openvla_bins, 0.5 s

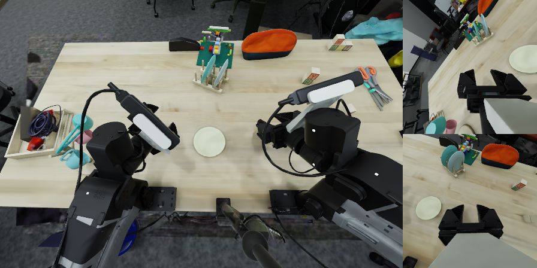R 213 -52 479, -19 -51 84, 94 -33 1, 45. L -116 -53 481, 30 -63 71, 64 69 34, 61. Camera 532, -3 -38 -93

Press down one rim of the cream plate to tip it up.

102 136 141 91 134 113 60 145 146 130 125 99 194 126
